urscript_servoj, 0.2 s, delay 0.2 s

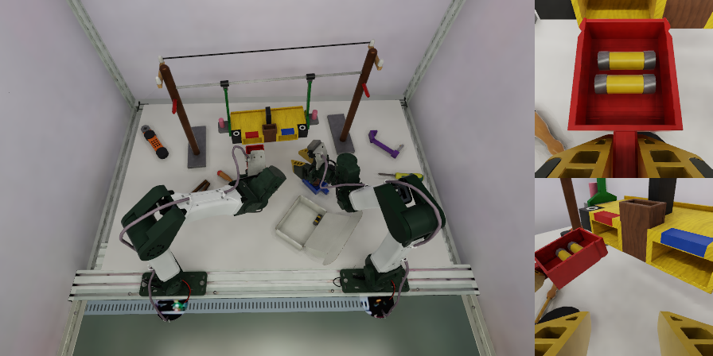R joints 19 96 30 56 -32 -3, 365 -88 135, 61 77 -15, 78 -63 -4, 40. L joints -54 98 57 -10 -44 -41, 333 48 111, 84 4 -55, 6 -100 2, 13. Camera -172 10 950, 50 0 -87, -1 -100 -1
servoj([0.3318, 1.6809, 0.5322, 0.9743, -0.5598, -0.0467]) # right
rq_move(145) # right
servoj([-0.9379, 1.7082, 1.0003, -0.1688, -0.7766, -0.7186]) # left
rq_move(220) # left

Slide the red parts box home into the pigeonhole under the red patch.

servoj([0.3361, 1.6771, 0.5508, 1.0179, -0.5735, -0.0510]) # right
rq_move(144) # right
servoj([-0.9365, 1.7110, 1.0009, -0.1592, -0.8065, -0.7122]) # left
rq_move(255) # left
